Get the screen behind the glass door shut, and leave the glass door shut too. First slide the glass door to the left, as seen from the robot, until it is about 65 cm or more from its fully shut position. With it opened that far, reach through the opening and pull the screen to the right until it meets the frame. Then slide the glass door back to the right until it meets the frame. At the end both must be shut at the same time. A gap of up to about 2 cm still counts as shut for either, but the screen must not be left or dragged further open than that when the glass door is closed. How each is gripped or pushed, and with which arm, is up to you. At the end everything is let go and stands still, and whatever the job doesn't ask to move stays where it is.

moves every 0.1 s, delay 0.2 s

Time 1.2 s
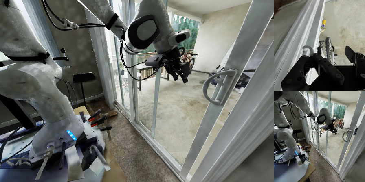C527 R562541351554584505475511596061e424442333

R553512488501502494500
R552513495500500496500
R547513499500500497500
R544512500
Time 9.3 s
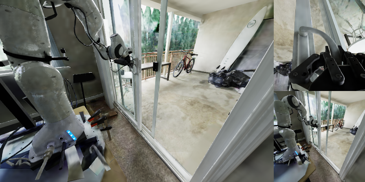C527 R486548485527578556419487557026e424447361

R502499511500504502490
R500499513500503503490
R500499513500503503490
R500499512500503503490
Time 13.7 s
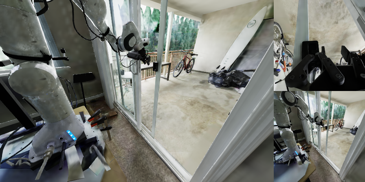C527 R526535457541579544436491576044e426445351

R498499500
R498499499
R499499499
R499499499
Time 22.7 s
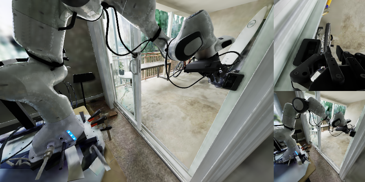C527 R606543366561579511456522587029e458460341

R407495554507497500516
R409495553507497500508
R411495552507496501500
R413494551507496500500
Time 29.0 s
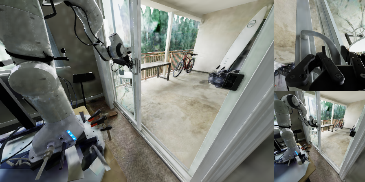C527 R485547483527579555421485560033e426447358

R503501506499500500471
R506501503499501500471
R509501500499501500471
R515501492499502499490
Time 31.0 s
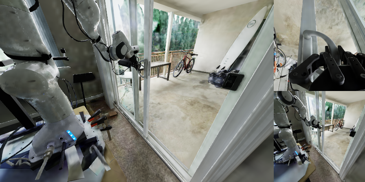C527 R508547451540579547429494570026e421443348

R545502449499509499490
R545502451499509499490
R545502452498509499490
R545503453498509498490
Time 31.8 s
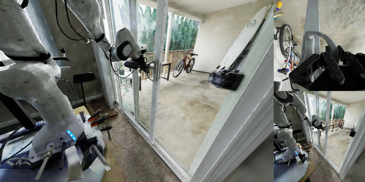C527 R526547427548579538439499579025e420442343

R546503451499508499490
R546503450498508499490
R547503450498509499490
R549503451498509499490
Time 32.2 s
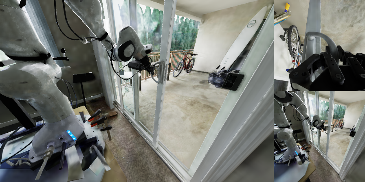C527 R534547415551579534444501583024e421442342

R550503452498509499490
R552503453498509499490
R553503454498509499490
R554504454498509499490
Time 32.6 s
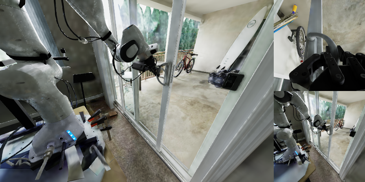C527 R542547404554579529450502587024e423442341

R554504454498509499490
R555504454498509499490
R555504455498509500490
R555504455498508500490
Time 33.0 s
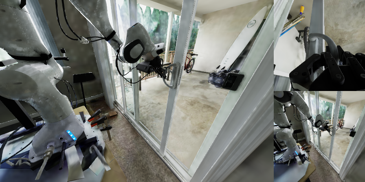C527 R551547392557579524457503590023e426443340

R555504455497508500490
R555504455497508500490
R554504455497508500490
R554504455497507500490
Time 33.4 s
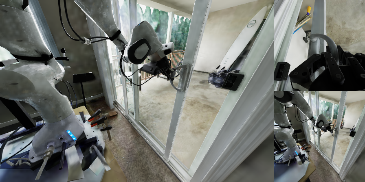C527 R560547380559579519464505593023e430444339

R554504455497507500490
R554504455497506500490
R554504455498506500490
R554505455498506501490
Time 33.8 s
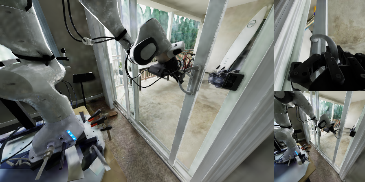C527 R568547368560579514470506595022e434445338

R554505456497506500490
R554505456497505500490
R553505458497504500490
R552505459497504500490
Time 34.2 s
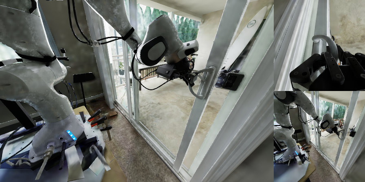C527 R577547356561579509478507597022e439447337

R550505463497503500490
R548505467497502500490
R540505477
R537505482498500500490
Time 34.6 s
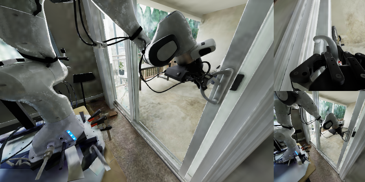C527 R585547345561579504483508598021e445449336

R533505487
R530505493
R527505496499498500490
R526505499
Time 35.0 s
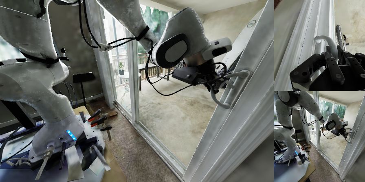C527 R591547337562579501486509599021e448451334

R527505497499499500490
R527505495
R528505492
R530505490
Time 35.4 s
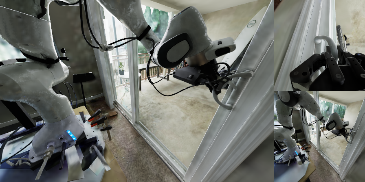C527 R591547337561579501486509599021e449452334

R530505488
R530505488
R530505488
R529505488
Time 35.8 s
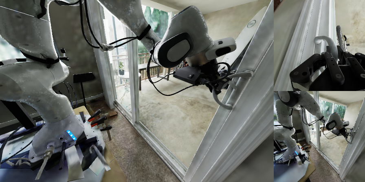C527 R591547337561580502486509599021e449452334

R528505487
R500500500500500500490
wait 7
R499500500500500500540
R498500500500500500540
R488494499500500500540
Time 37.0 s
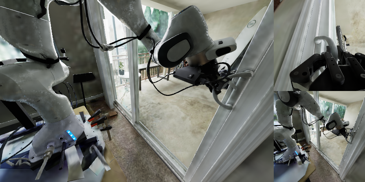C527 R591547337560580502486508599021e448451334

R479488501500499500540
R463479502499498500540
R451471502499497499540
R448471502498497499531
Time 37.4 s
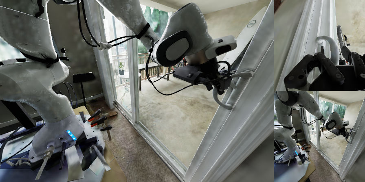C527 R588544336561579501487509599056e444449334

R449473502498496500522
R463483502498496500514
R476493502498497501505
R487501502498497502500
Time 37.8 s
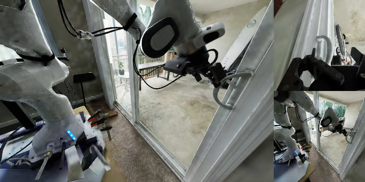C527 R576535335563578502486509599088e433444333

R494504502498497502500
R498504502498497502500
R499503502498498502500
R500502502
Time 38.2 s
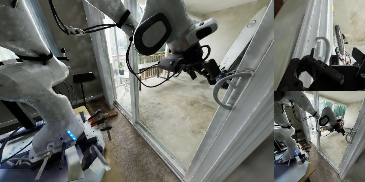C527 R573534335562578502485509598087e428443333

R500502502
hold
hold
R502499500
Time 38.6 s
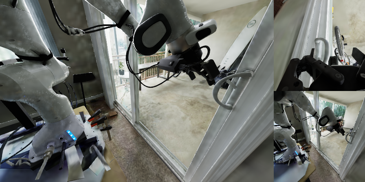C527 R572535336561579502484510598087e428443333

R502498499
R503498499
R503498499
R502499499
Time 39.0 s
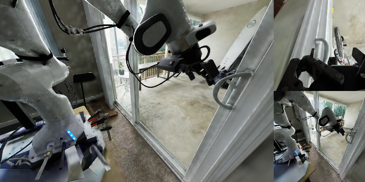C527 R572535336561579502483511598087e428443333

hold
hold
hold
hold
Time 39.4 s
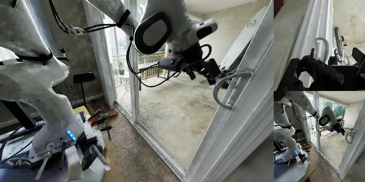C527 R572535336561579502483511598087e428443333

hold
hold
hold
hold
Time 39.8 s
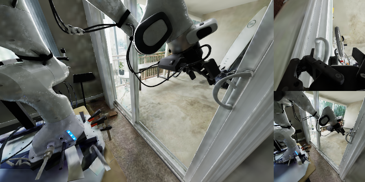C527 R572535336561579502484510598087e428443333

hold
hold
hold
hold
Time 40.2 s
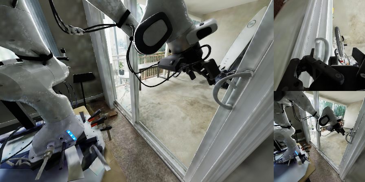C527 R572535336561579502484510598087e428443333

hold
hold
hold
hold
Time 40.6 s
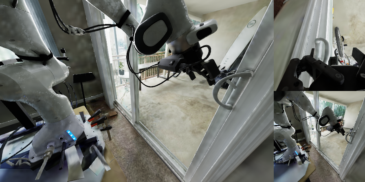C527 R572535336561579502484510598087e428443333

hold
hold
hold
hold
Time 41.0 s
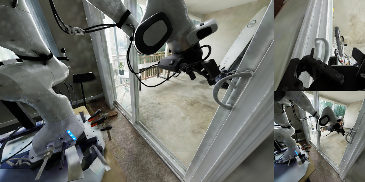C527 R572535336561579502484510598087e428443333

done
